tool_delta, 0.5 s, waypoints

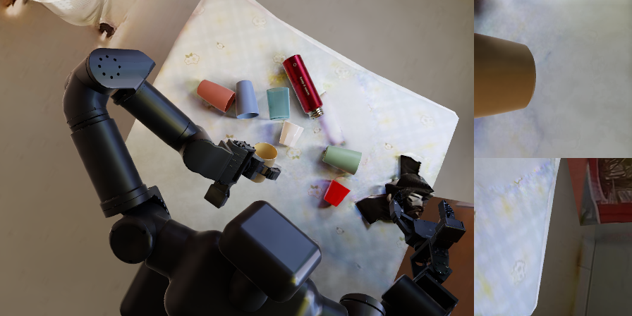R 482 1156 -11, 15 59 79, 98 3 -21, 82. L 73 1226 68, 37 93 5, -78 28 56, 63. Camera 1366, 0 100 7, 100 0 0

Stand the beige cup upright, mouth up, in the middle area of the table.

R500500500500500500499 L494431533511455550459
